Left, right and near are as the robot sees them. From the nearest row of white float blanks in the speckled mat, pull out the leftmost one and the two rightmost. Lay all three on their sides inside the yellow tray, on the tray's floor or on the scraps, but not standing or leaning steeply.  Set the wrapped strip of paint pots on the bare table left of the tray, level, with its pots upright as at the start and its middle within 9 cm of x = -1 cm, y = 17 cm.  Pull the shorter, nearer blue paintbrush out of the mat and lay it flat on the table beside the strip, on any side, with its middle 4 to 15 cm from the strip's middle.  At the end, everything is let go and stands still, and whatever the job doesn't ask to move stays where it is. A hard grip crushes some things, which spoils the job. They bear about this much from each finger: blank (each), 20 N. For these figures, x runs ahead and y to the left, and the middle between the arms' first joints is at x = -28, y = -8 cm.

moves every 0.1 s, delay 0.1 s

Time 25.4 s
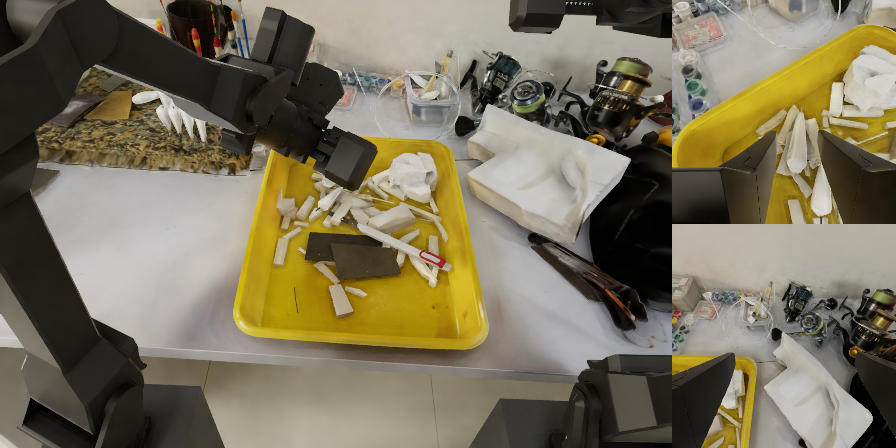C546 R568556375504560580600501494086 L502606387541569560582502442027

hold
hold
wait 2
L496500503501498500500
L487501509503492499500
L473502515507483499500
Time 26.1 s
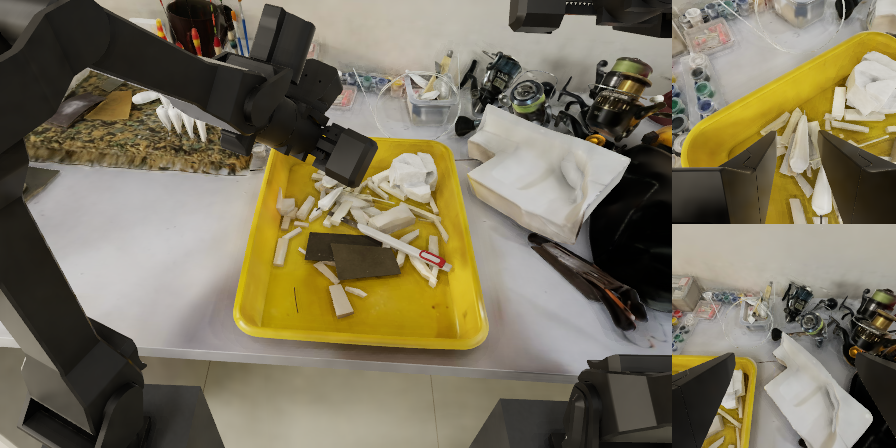C546 R568556375504560580600501494086 L501605387539568563583503445027

L459501519510475498500
L449498519513470496500
L444495515514469495500
L444492509515470494500
L449492503514473494500
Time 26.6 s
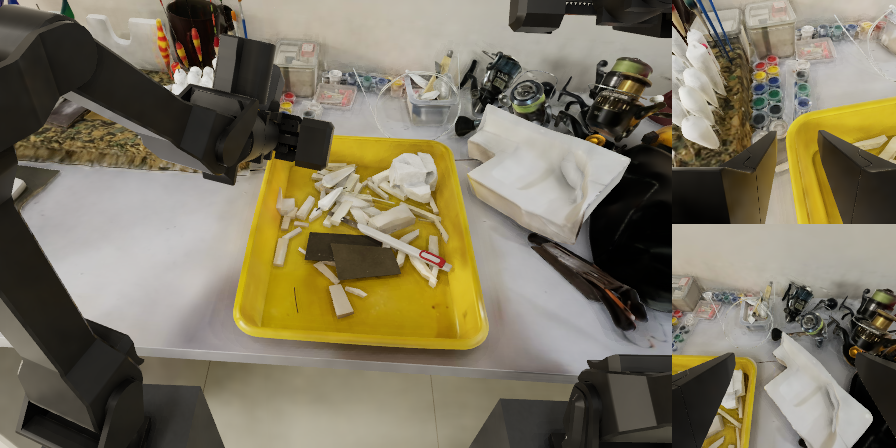C546 R568556375504560580600501494086 L480604395508551586599505488027

L459494498511478495500
L475495498507487496500
L490498499503495498500
L498499500
hold
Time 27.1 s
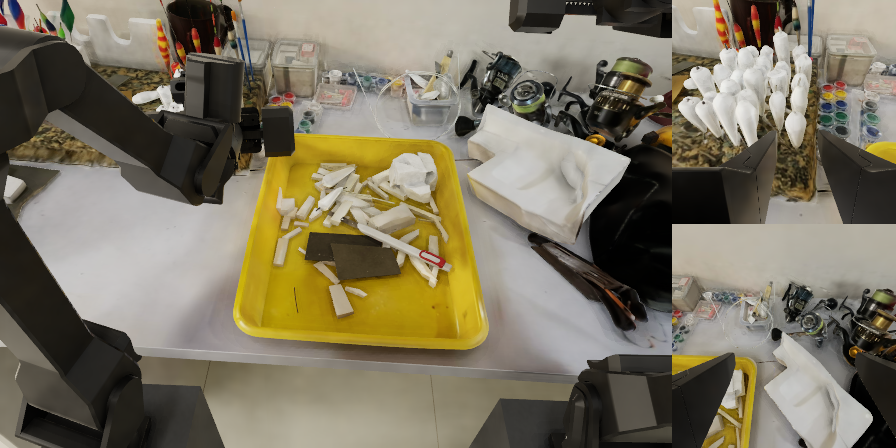C546 R568556375504560580600501494086 L466602395487538592599498515027

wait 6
L499501504
L498503507
L499503509
L500504510
L500504510
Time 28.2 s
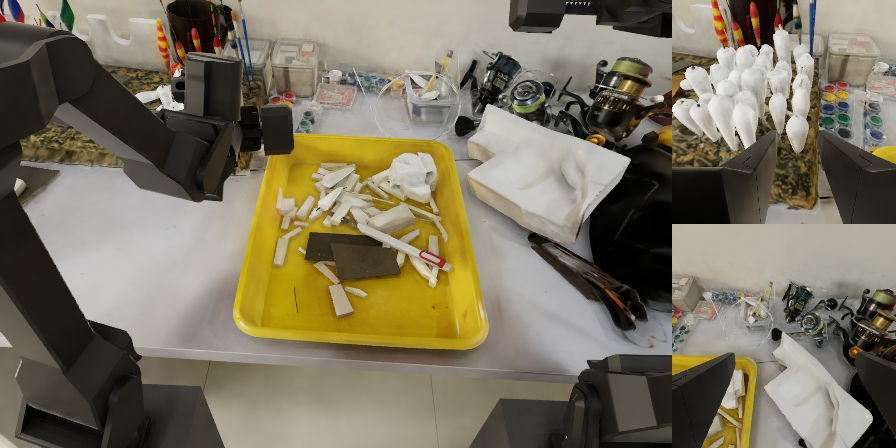C546 R568556375504560580600501494086 L465603398487538591599498515027

L499503510
L499503508
L500503508
L499503506
L500501505
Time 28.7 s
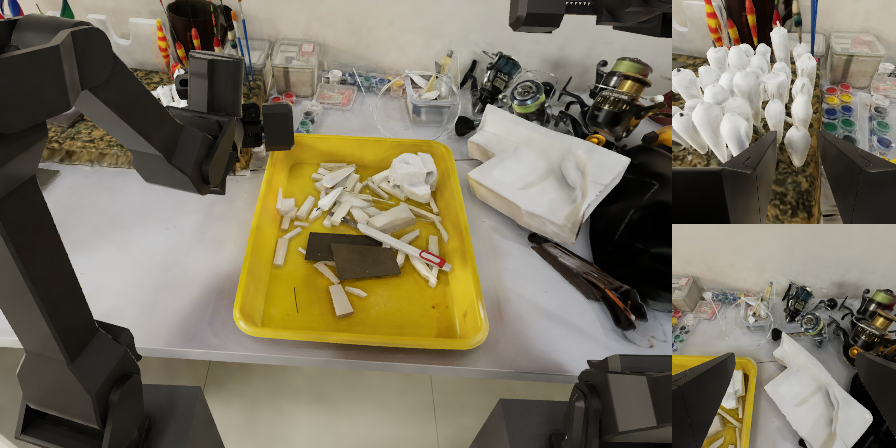C546 R568556375504560580600501494086 L465605402487538591599498515027

L500500503500500500495
L500500501500500500495
L500500500500500500495
L500500500500500500495
L500500500500500500495
